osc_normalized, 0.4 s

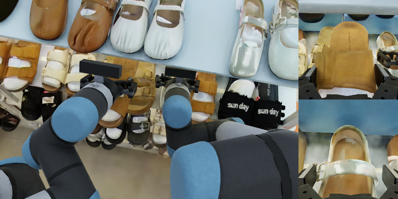R 560 15 391, 71 5 -71, 6 -100 -1, 85. L 428 181 578, 67 -4 -74, -1 -100 4, 69. Camera 114 24 1300, 35 7 -93, 20 -98 0

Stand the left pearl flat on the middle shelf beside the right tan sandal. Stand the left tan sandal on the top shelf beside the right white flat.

[-0.222, -0.131, 0.247, -0.027, -0.018, 0.004, -1.00, 0.000, 0.000, 0.000, 0.000, 0.000, 0.000, 0.29]
